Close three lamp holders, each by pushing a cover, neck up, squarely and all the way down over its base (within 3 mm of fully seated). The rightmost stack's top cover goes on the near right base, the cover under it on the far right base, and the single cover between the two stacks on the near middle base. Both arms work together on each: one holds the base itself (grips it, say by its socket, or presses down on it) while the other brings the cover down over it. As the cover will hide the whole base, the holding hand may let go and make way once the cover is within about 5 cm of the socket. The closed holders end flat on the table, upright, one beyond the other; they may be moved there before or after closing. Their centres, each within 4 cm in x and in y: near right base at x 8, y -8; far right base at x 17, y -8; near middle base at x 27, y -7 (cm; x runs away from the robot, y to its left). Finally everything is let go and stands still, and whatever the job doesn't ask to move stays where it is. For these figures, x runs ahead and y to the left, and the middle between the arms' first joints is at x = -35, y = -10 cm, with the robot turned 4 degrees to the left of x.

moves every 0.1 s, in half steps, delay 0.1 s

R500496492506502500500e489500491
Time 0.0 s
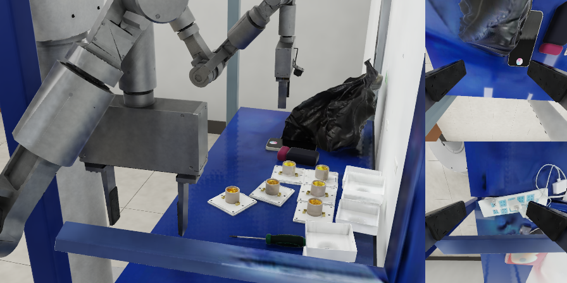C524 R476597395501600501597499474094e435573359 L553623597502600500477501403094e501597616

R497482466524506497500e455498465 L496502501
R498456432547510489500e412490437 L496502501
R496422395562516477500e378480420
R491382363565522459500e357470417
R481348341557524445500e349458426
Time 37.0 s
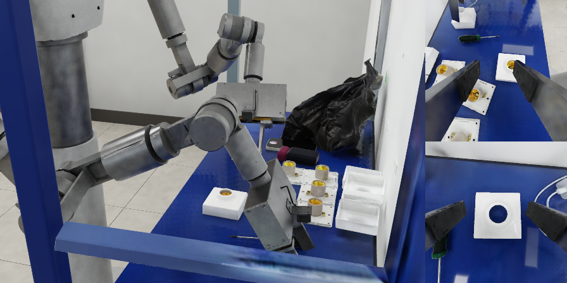C524 R542641427548587488478499402094e434607440 L518624499490577437402504521049e493604605

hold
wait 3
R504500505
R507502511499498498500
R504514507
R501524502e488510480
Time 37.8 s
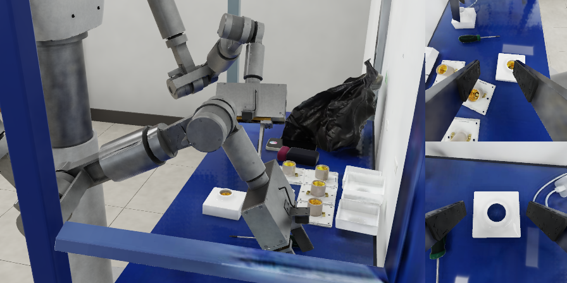C524 R542642427549586488478499403094e433607440 L518624499490577437402504521049e493604605

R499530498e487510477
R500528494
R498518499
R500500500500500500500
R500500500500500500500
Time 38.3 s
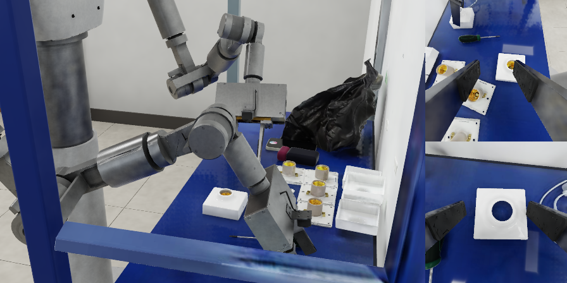C524 R545642428553584488480498402094e431609439 L518624499490577437402504521049e493604605

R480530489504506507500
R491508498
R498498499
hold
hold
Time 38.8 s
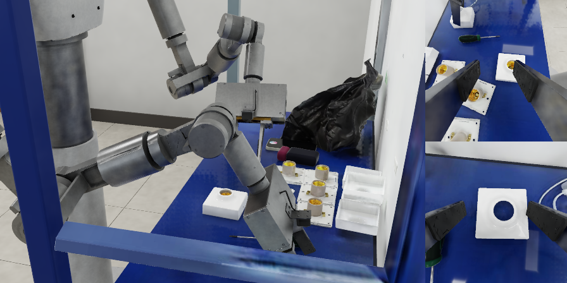C524 R544644428551585488480498402094e432608439 L518624499490577437402504521049e493604605

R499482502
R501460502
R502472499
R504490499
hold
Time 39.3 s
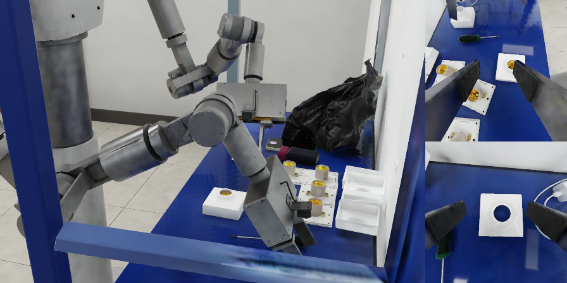C524 R543639428551585488478499402094e434607439 L518624499490577437402504521049e493604605

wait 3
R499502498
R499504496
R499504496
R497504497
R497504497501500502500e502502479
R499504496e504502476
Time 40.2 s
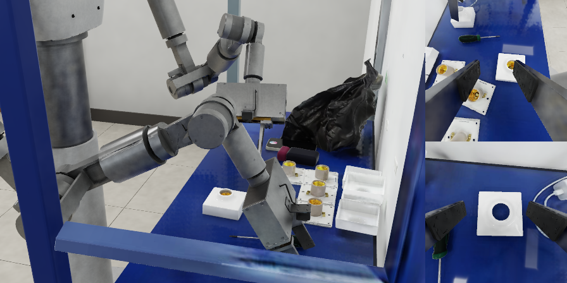C524 R543640427550586488478499402094e433607438 L518624499490577437402504521049e493604605

R500504494
R497504497
R497504497502502501500
R499504496
R499504498
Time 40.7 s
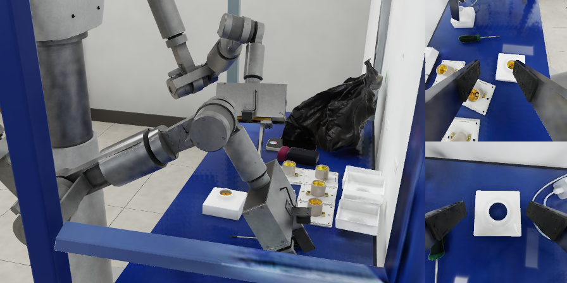C524 R542641426549586488478499402094e434608435 L518624499490577437402504521049e493604605

R499504498
R499504496e498502484
R497504497e499502482
R498504494
hold
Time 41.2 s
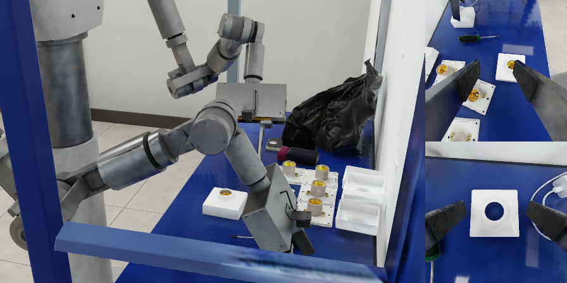C524 R542642425549586488477500403094e433608433 L518624499490577437402504521049e493604605

hold
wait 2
R501510502
R502518506
R501526504
R500528500
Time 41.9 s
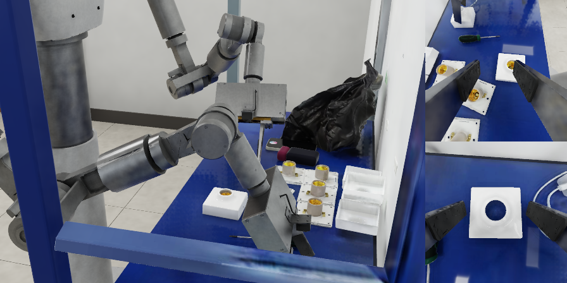C524 R542645426549586488477500403094e433608433 L518624499490577437402504521049e493604605

R498522501
R498510501500500500476
R500502500500500500476
R501500498500500500485
R499500498500500500485
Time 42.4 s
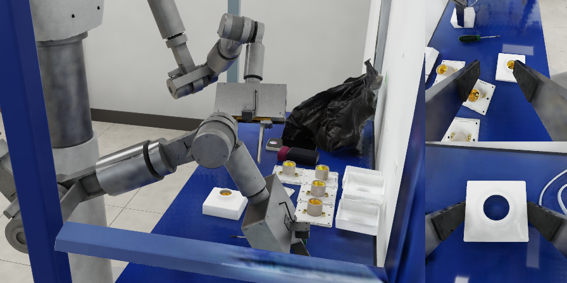C524 R542648426549586488477500403085e432609433 L518624499490577437402504521049e493604605

R500500500500500500485
R494456502
R488412503
R481402514
R467410524
R480450516
R497486503e504498491
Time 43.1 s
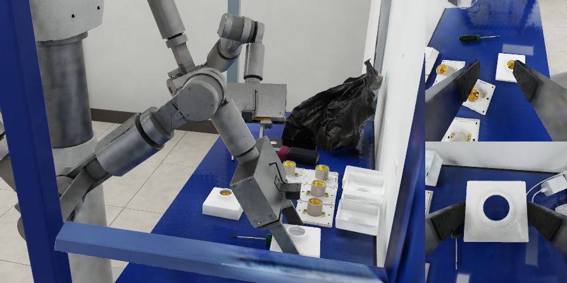C524 R537629429549586489478500403085e436607434 L518624499490577437402504521049e493604605

R500500500e501500489
hold
hold
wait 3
L507502494496498501500e498502501
L521508480489498505500e495504504
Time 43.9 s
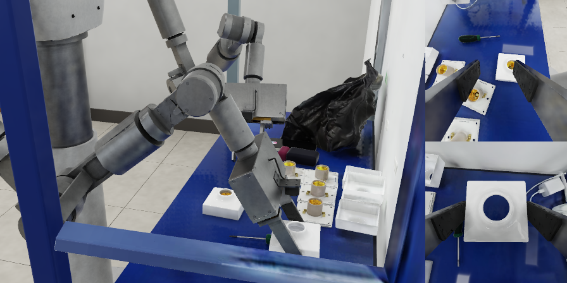C524 R537628429549586488477500403085e436606433 L518624498490577437402504521049e493604605

L542514464481494507500e492504502
L566520455473488507500e488508503
L590526457467484507500e487508506
L607532468467478507500e487508506
L616534483470472504500e487508504
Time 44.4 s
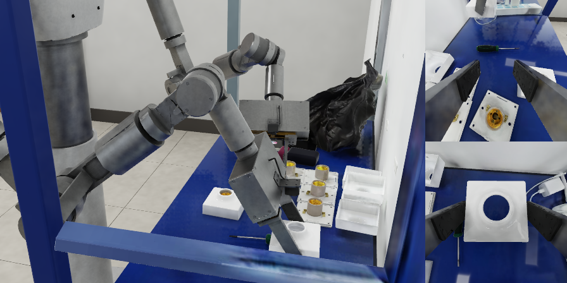C524 R537628429549586488477500403085e436606433 L535629489492560420401502511049e490606606

L610536499476470503500e487508504
L589534509482474501500e488508503
L555522510490484501500e492504502
L520508505496494501500e496502501
L504502499
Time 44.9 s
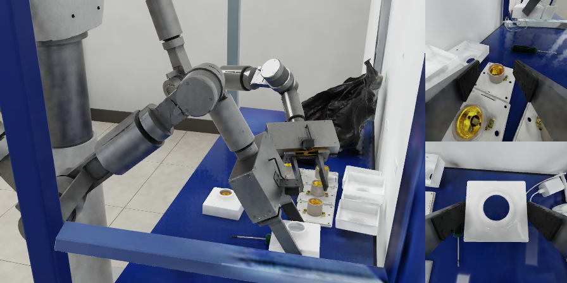C524 R537628429549586488477500403085e436606433 L557637489509546411400501491049e488607607

hold
hold
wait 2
L500508494
L501520487
L500524484
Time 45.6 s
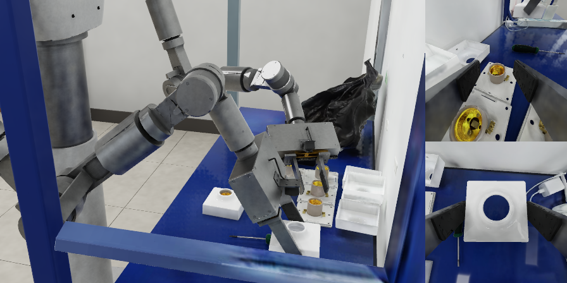C524 R537628429549586488477500403085e436606433 L557638488509545411400501491049e488607606

L502522483
L502522485
L500522484
L501518487
L500508494500500500471
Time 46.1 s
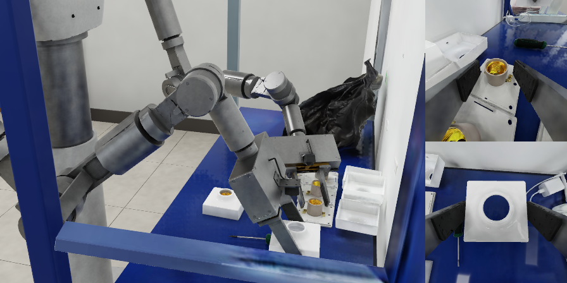C524 R537628429549586488477500403085e436606433 L557644484509546411400501491049e488606603

L500500500500500500471e507498509
L500500500500500500488e505498509
L500502500500500500488
L500500500500500500488
L493494498
